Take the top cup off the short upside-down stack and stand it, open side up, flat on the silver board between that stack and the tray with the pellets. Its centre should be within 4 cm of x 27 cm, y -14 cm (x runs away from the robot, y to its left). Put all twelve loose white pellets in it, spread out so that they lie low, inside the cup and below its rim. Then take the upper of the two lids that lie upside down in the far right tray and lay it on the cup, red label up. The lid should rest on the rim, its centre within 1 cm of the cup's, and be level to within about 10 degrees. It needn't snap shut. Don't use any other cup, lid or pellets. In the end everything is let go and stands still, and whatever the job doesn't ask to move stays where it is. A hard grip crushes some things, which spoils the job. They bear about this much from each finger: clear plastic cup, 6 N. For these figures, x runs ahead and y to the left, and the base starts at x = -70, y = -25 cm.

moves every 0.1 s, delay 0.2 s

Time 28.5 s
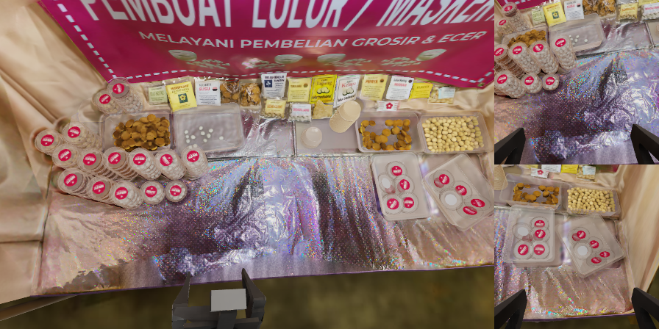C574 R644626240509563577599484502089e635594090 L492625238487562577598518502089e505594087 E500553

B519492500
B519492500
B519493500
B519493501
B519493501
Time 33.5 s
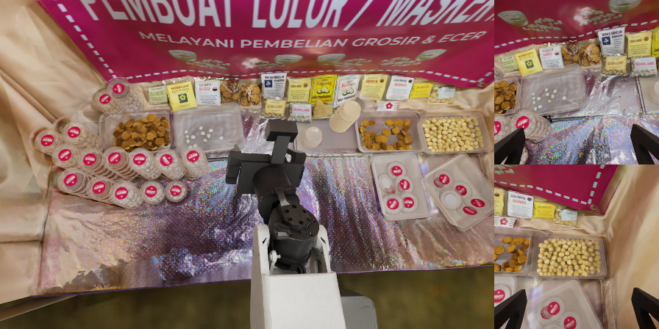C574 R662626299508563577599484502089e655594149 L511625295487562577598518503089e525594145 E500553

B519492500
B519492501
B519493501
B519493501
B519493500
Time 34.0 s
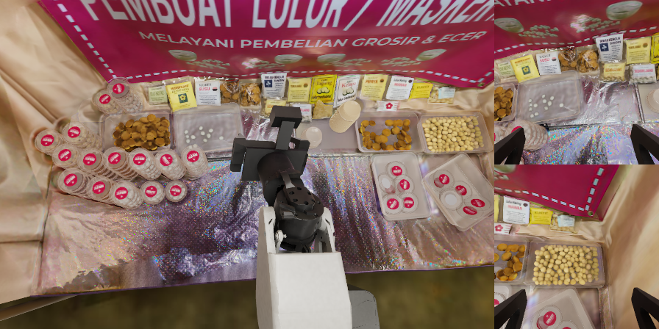C574 R664626305508563577599484503089e657594155 L513625301486562577598518503089e527594150 E500553

B518493500
B518492501
B518492501
B519492500
B519492500
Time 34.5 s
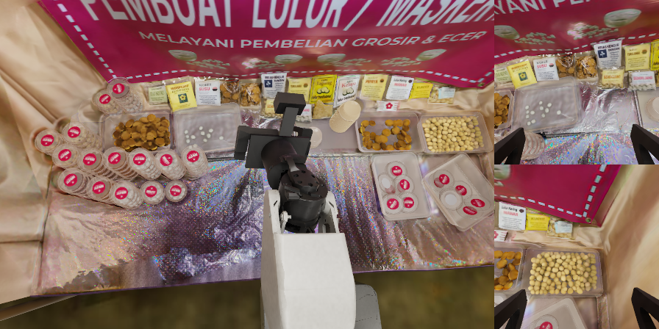C574 R666626311508563577599484503089e659594160 L514625306486562577598518503089e529594156 E500553

B519493501
B519493501
B519493501
B519492500
B519492500
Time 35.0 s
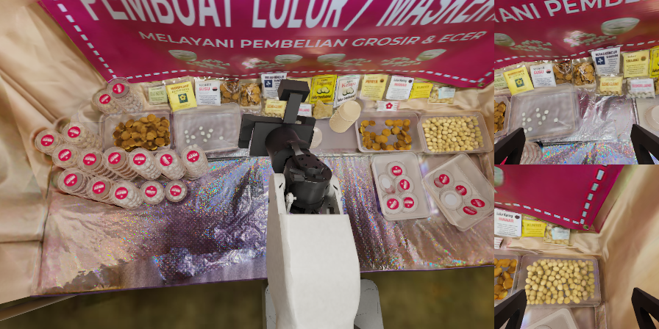C574 R667626317508563577599484503089e661594166 L516625312486562577598518503089e530594162 E500553

B519492501
B519493501
B519493501
B519493500
B519492500
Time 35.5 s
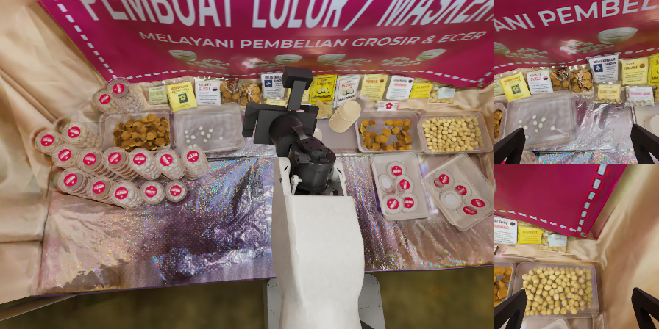C574 R669626322508563577599484503089e663594172 L518625317486562577598518503089e532594167 E500553

B519492501
B519492501
B519492501
B519493500
B519493500
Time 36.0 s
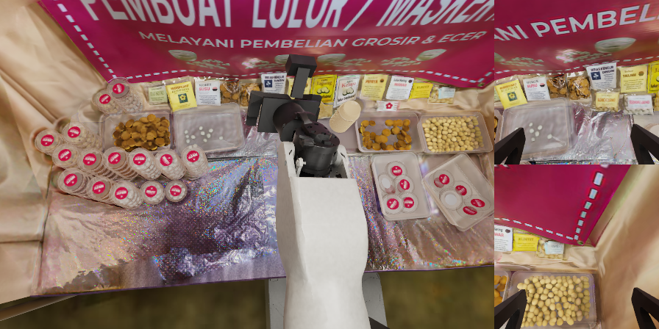C574 R671626329508563577599484503089e665594178 L520625324486562577598518503089e534594173 E500553

B519493501
B519492501
B519492500
B519492500
B514494500
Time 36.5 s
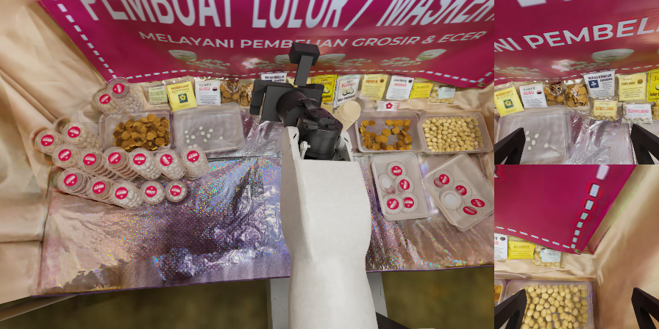C574 R672626334508563577599484503089e666594183 L521625329486562577598518504089e536594178 E500553

B509496500
B505498501
hold
hold
hold
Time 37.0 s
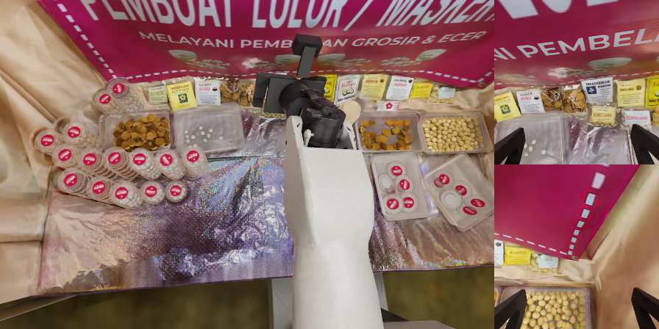C574 R673626337508563577599484503089e667595186 L522625332486562577598518504089e537595181 E500553

hold
R501507500e500507500 L500507500e500507500
R500514500e500514500 L500514500e500514500
R500521500e500520500 L500520500e500520500
R500523500e500522500 L500522500e500522500
R500524500e500523500 L500523500e500523500
R500524500e500523500 L500523500e500523500
R500524500e500523500 L500523500e500523500
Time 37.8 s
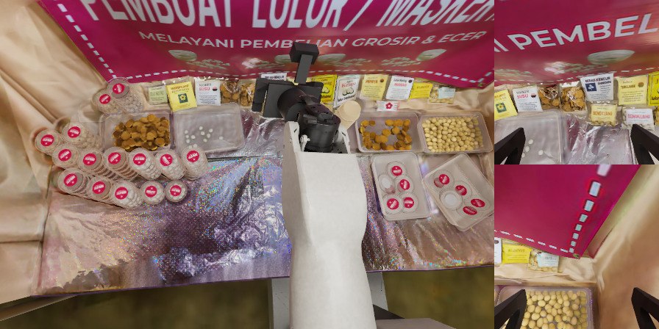C574 R673632337508563577599484503089e667601187 L522631332486562577598518504089e537601181 E500553

R501524499e500523500 L500523500e500523500
R500524499e500523500 L500523500e500523500
R500523500e500523500 L500523500e500523500
R500523500e500523500 L500523500e500523500
R500523500e500523500 L500523500e500523500
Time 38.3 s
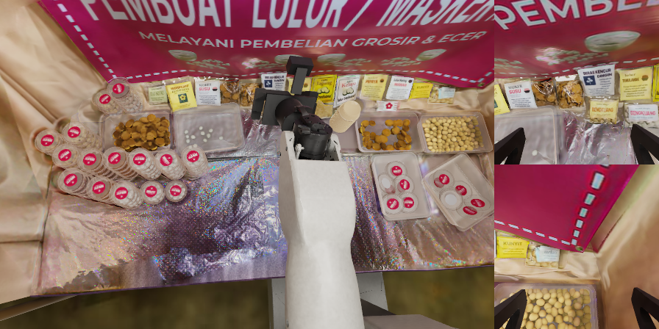C574 R673641337508563577599484503089e667609187 L522640332486562577598518504089e537609181 E500553

R500523500e500523500 L500523500e500523500
R500523500e500523500 L500523500e500523500
R500523500e500523500 L500523500e500523500
R500523500e500523500 L500523500e500523500
R500523500e500523500 L500523500e500523500
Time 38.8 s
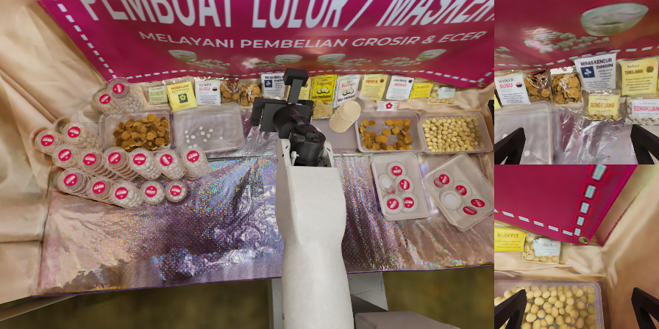C574 R673650337508563577599484503089e667618187 L522649332486562577598518504089e537618181 E500553

R500523500e500523500 L500523500e500523500
R500517500e500517500 L500517500e500517500
R500511500e500511500 L500511500e500511500
R500506500e500507500 L500506500e500507500
R500504500e500506500 L500504500e500506500
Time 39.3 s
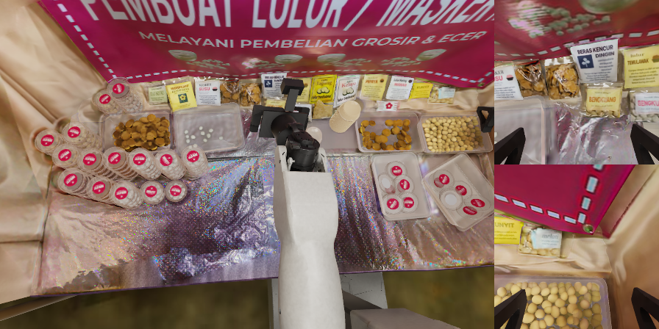C574 R673658337508563577599484503089e667625187 L522656332486562577598518504089e537625181 E500553

R500503500e500507500 L500504500e500507500
R499504500e500507500 L500505500e500507500
R499505501e500507500 L500506500e500507500
R500504501e500505500 L500505500e500505500
R500504500e500505500 L500504500e500505500
